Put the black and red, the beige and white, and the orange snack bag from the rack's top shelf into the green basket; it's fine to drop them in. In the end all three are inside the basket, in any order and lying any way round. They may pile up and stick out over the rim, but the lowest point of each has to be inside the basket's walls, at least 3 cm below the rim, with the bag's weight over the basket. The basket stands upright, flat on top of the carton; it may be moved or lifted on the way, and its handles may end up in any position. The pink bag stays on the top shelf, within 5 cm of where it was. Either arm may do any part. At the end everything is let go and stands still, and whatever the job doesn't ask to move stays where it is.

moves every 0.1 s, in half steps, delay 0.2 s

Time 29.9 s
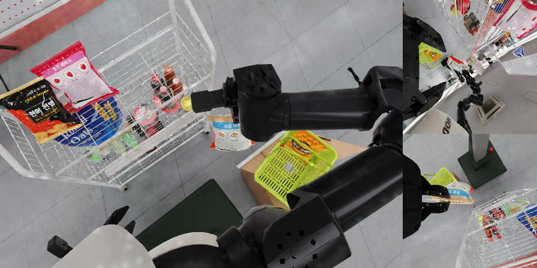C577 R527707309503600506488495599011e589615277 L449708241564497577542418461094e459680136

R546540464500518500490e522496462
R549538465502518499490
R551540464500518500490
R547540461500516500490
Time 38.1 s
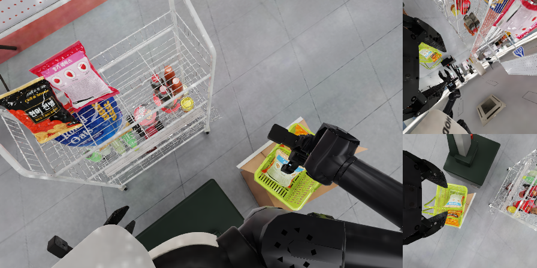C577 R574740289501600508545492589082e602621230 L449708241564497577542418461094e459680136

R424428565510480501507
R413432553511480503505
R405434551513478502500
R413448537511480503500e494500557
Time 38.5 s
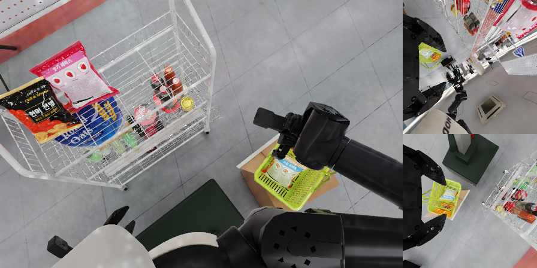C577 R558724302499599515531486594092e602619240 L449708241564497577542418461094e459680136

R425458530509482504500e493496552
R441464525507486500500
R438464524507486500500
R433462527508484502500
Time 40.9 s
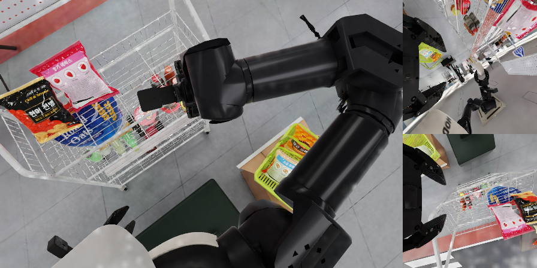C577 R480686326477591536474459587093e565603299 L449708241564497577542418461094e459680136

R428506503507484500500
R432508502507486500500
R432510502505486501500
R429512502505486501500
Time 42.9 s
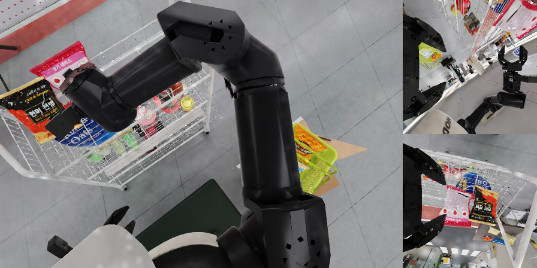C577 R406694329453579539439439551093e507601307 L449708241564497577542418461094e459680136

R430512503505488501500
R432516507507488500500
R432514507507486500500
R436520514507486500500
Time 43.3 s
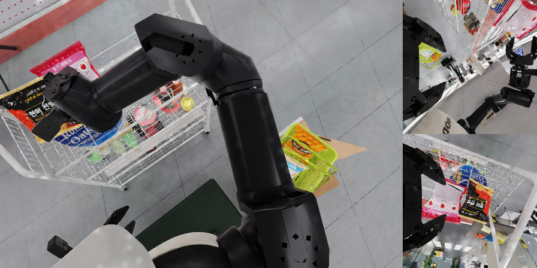C577 R392696329449577538435436542093e498605304 L449708241564497577542418461094e459680136

R441520522507488500500
R450522522504490500500
R464514518504494500500
R473512518504496500500e486532492
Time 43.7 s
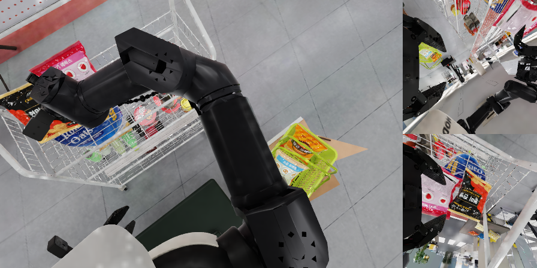C577 R378700332444575536432434532093e489610300 L449708241564497577542418461094e459680136

R476512514503494501500e490534494
R478514510500496500500
R488508507
R490504506503498501500
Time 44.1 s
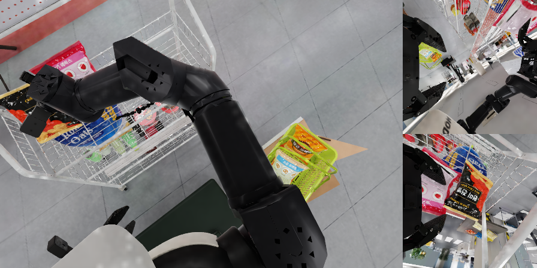C577 R374702335443574535431434528093e486614299 L449708241564497577542418461094e459680136

R489506509
R489506509502496499500
R489506509e499524498
R490506510502498499500e501526497
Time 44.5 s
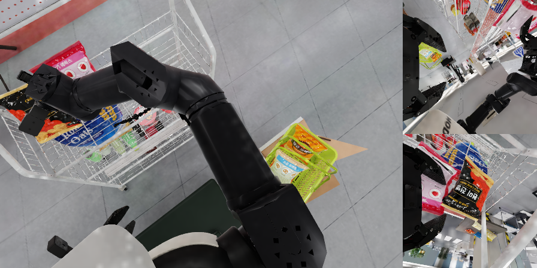C577 R371703336442574535430433526093e484616297 L449708241564497577542418461094e459680136

R489508504499498503500
R493504504
hold
hold
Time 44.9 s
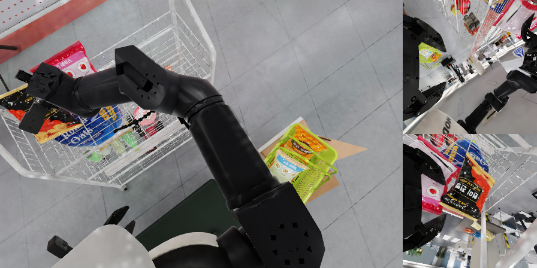C577 R369704337442573535430433524093e484620296 L449708241564497577542418461094e459680136

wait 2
R487518501494496497500
R478540501490494494500
R477546511493498495500
R479546515
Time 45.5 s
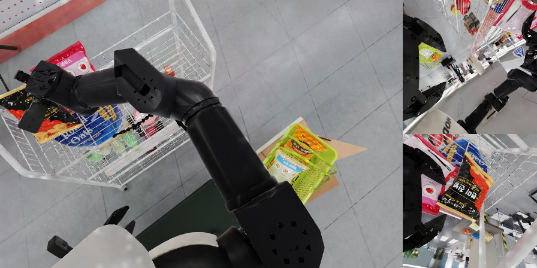C577 R366708337442576530428435525093e481623293 L449708241564497577542418461094e459680136

R500532493481504495500
R526528464463506492500
R529512455462508490500
R525502455463510492500
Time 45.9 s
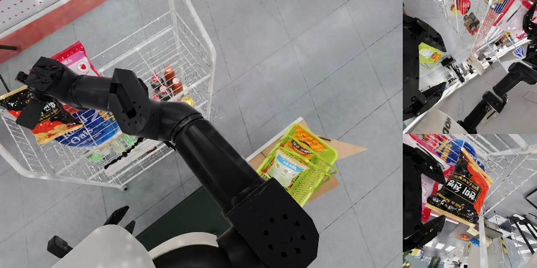C577 R366714334445581520426442534094e475630287 L449708241564497577542418461094e459680136

R519492452463510492500
R515488454463510492500
R513486458465514492500
R512488456468518493500
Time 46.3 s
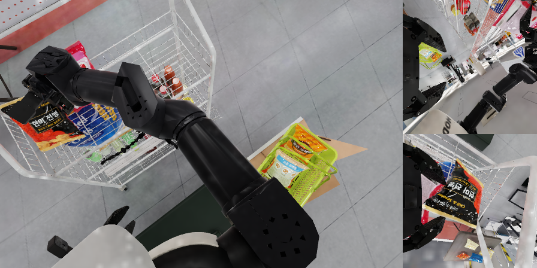C577 R371714323453588498426462556094e476630288 L449708241564497577542418461094e459680136

R511488455468522493500
R507484457470522492500e506502506
R505482458473526493500e508504507
R502484455474528494500
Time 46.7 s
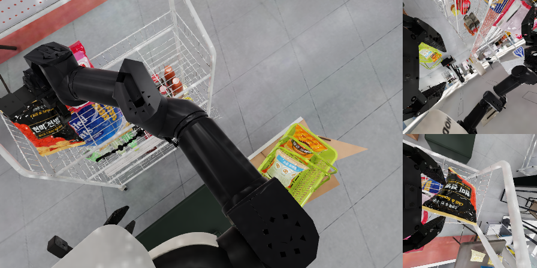C577 R374712316457590487433478571094e477629289 L449708241564497577542418461094e459680136

R501488469485516497500
R500490477487514498495
R503490477486518496495
R502490476486516496500
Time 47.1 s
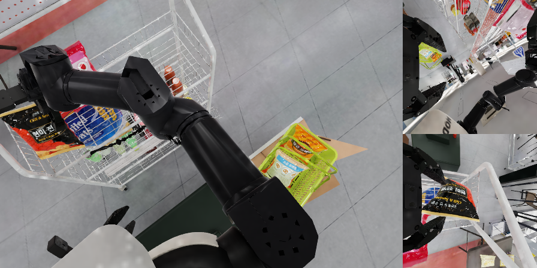C577 R374710310457589482445491583094e478629290 L449708241564497577542418461094e459680136

R501492481490510499500
R499488491486518499490
R499482494478528499491
R496484500483524498488
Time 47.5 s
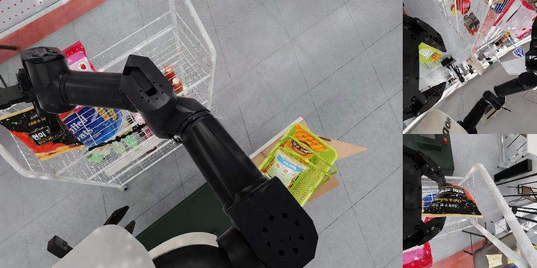C577 R375708306457588479455500590089e478628290 L449708241564497577542418461094e459680136

R495488503488514500491
R497494502494506501495
hold
hold
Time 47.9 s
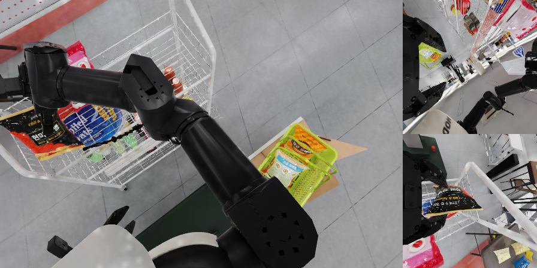C577 R374706307454586476467508594077e477628289 L449708241564497577542418461094e459680136

hold
R497482511491510501482
R493466520484520500482
R491460528484522500468
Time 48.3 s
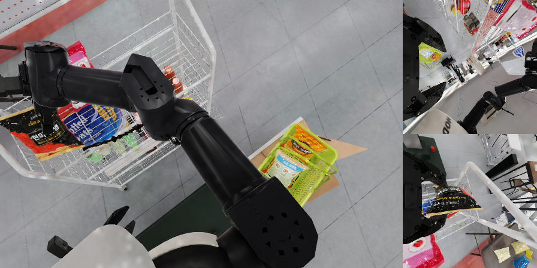C577 R374705307453585475469511594074e476627289 L449708241564497577542418461094e459680136

R491464524487518501476
R495478524494510501468
R497490523503504501477
R497496515504500500469
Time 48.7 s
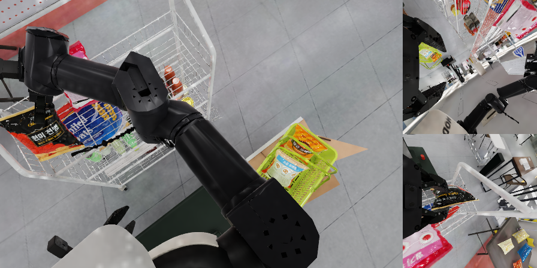C577 R372699312449582473481519596041e474624287 L449708241564497577542418461094e459680136

R499496510502500499478
R500492504502500499476
R499490503502500499481
R503480498502500499482
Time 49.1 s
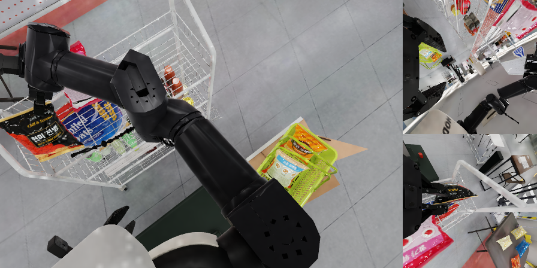C577 R372698314449582475482518597018e474623288 L449708241564497577542418461094e459680136

R509472495500498500483
R528446500
R545428506
R542430508503500501486
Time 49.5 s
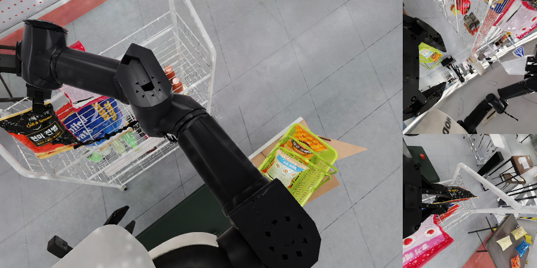C577 R376694313450583475481518597015e479621292 L449708241564497577542418461094e459680136

R531442501501498502488
R526450497501498502490
R527452503501500502490
R514468501501500502491
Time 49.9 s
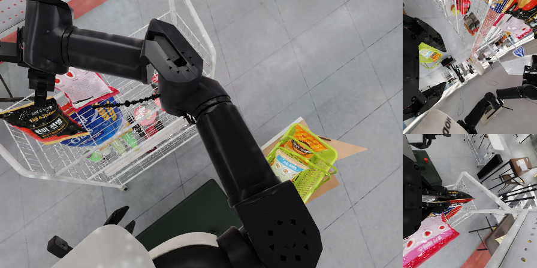C577 R384682314450583475481518597010e488617300 L449708241564497577542418461094e459680136

R503486501
R499496498
hold
hold
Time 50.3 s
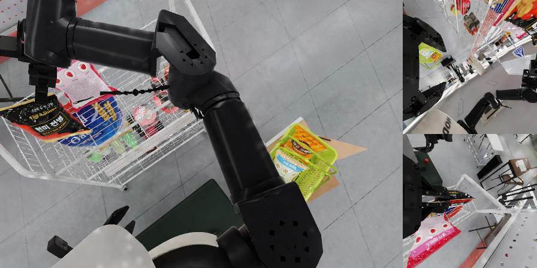C577 R386679314449583476481517597010e494616303 L449708241564497577542418461094e459680136

R530498499501500502491
R559500498504502502491
R572504500505504504491
R570504494
R572504493502502503491
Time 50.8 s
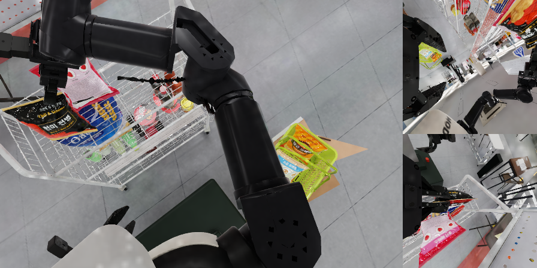C577 R395679314447582479483514598010e503618306 L449708241564497577542418461094e459680136

R570502497505504504491
R570502494505502504491
R571504496505502504491
R571504496503502505491
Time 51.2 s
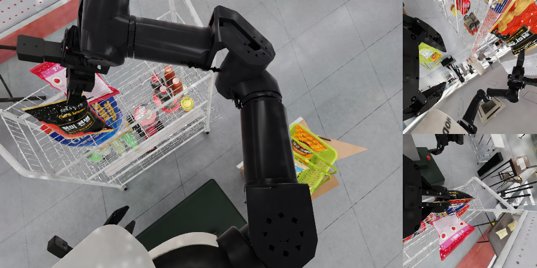C577 R409679314445581482485511598010e521623309 L449708241564497577542418461094e459680136

R571504496503502505491
R572504497505502504491
R571504496504502502491
R570504497504504502491
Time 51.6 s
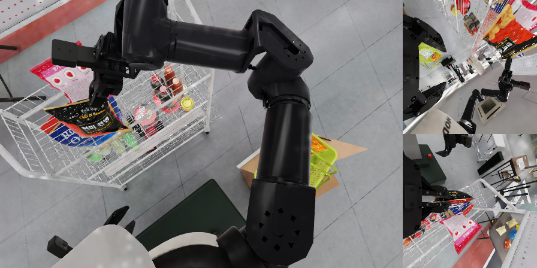C577 R424680313442580486486508599010e538624308 L449708241564497577542418461094e459680136

R571504498505504504491
R572504497505502504491
R574506496504502502491
R573506495504504502491
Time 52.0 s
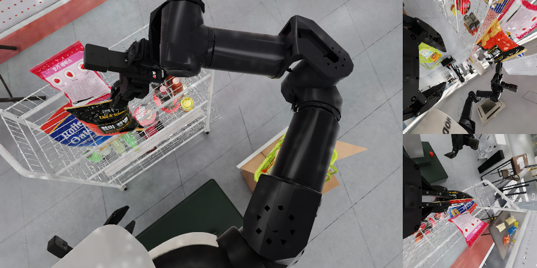C577 R439681313439579490489504599010e555622304 L449708241564497577542418461094e459680136

R571506496505504504491
R571506496505502504491
R574508496504502502491
R574508496503504501491
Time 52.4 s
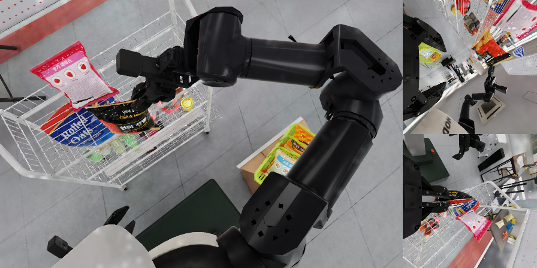C577 R453681313436577494491500600010e571616295 L449708241564497577542418461094e459680136

R575510494503504501491
R575512494504504502491
R575514494504504502491
R574518487503506501491
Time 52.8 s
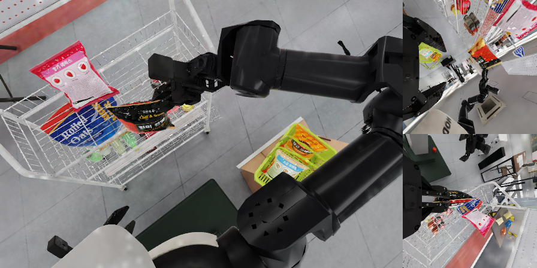C577 R467682313434575498494497600010e584607283 L449708241564497577542418461094e459680136

R573520483502506499491
R573522483500506500491e521442444
R570526480499508498491e515442450
R572534477500508496491
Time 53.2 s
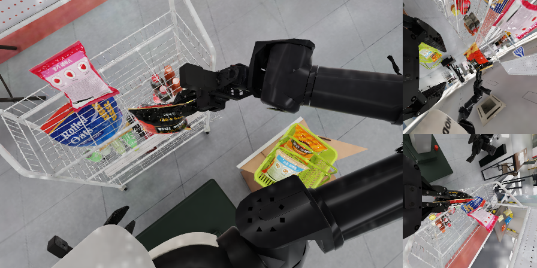C577 R481684311432574502497494600010e591597271 L449708241564497577542418461094e459680136

R566530474499508498491
R565534472498510497491
R563536468498510497491
R560536468498510497491
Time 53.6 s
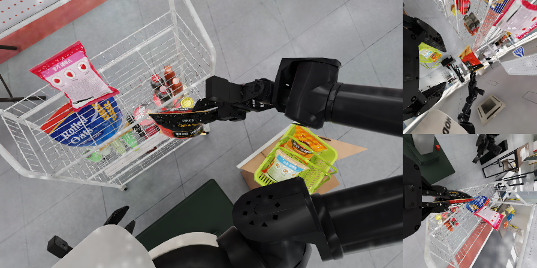C577 R495690307434575507503494600010e594588261 L449708241564497577542418461094e459680136

R560538468498512497491
R557538467498510497491
R556538465497510495491
R558538469497512495491e494480490
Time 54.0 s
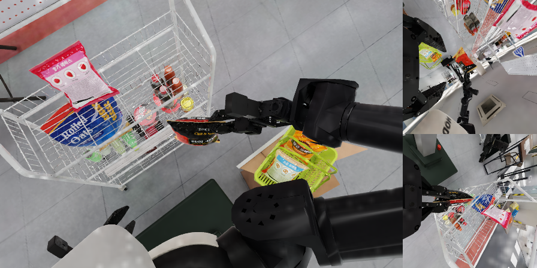C577 R507697300436576511510494599010e594584255 L449708241564497577542418461094e459680136

R559536466498512497491e494482494
R562538467497510495491
R562540467497510495491
R560538468498510497491
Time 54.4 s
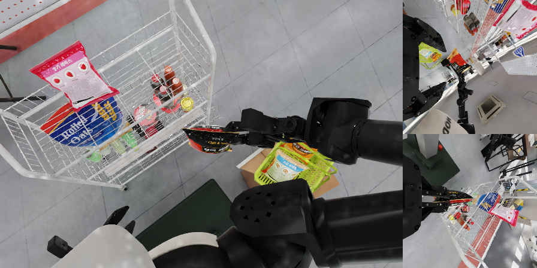C577 R519705294440578516518494598010e594581253 L449708241564497577542418461094e459680136

R562538467498512497491
R561538469498512497491
R560538468497510495491
R557536467498510497491
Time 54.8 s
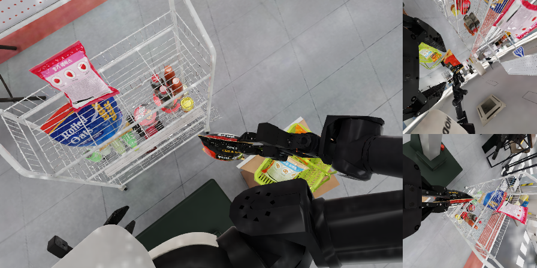C577 R530711289442579520525494597010e594582252 L449708241564497577542418461094e459680136

R557536467498510497491
R559538466498512497491e503516517
R556536470498510497491e502518520
R560538463495508496491
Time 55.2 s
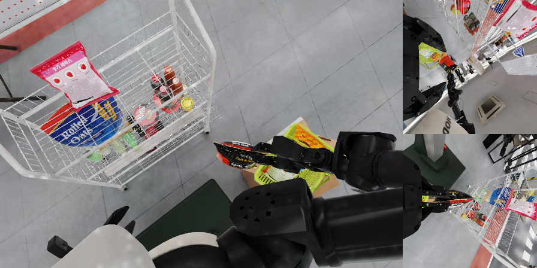C577 R541718283446580524532493594010e595584252 L449708241564497577542418461094e459680136

R560538468498510497491
R555536468500510496491
R555536468500510496491
R556536470498510497491
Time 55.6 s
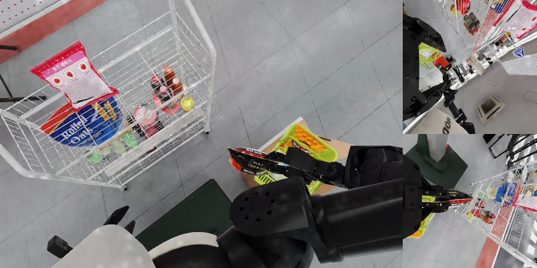C577 R553725277450582527538493592010e596589254 L449708241564497577542418461094e459680136

R557538471498510497491e505540520
R558536473499510498491e504544523
R559538470498508497491
R561538474498508497491
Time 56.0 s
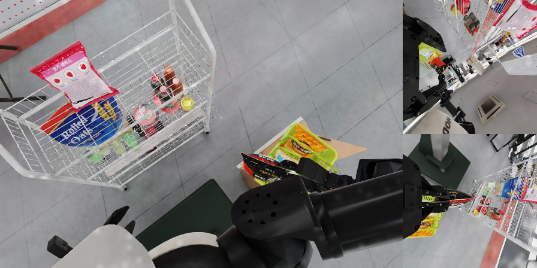C577 R564732272453583530545493589010e598597256 L449708241564497577542418461094e459680136

R559536478498508497491
R562538480500508496491
R560536479501508497491
R553534483499508498491
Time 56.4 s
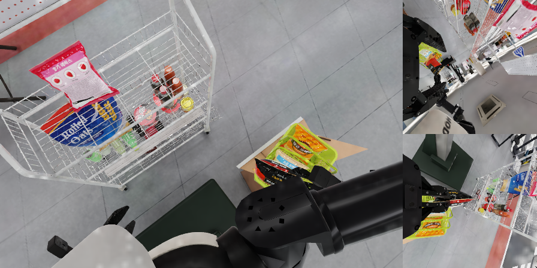C577 R579741266458585533551492586010e599606255 L449708241564497577542418461094e459680136

R542528489499508498491e516518428
R534522494502506499491e515510422
R528516500503506498491
R522514501
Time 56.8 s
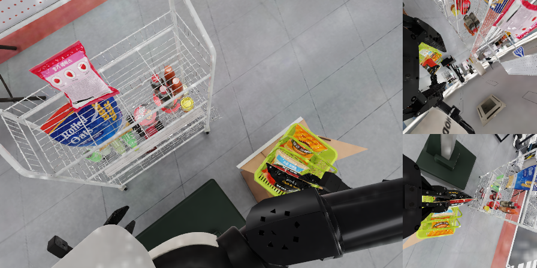C577 R587745263460586533555493583010e601611247 L449708241564497577542418461094e459680136

R519512496500502500491e503508450
R512508497e504502447
R510504506
R508504507502502499491
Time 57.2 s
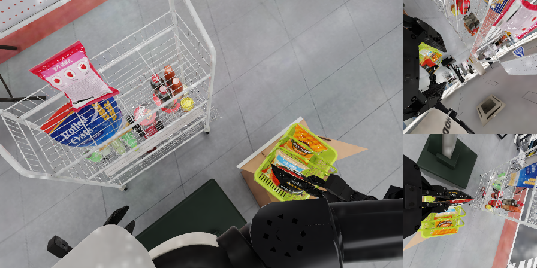C577 R591748262462586534556493582010e602613238 L449708241564497577542418461094e459680136

R512508497e498506457
R513508495e498508445
R514504504502504499491
R505502509
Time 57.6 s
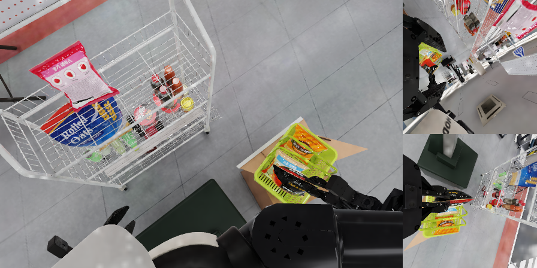C577 R593749261462586534557493582010e602614231 L449708241564497577542418461094e459680136

Re499504487
Re499502487
hold
R495500503
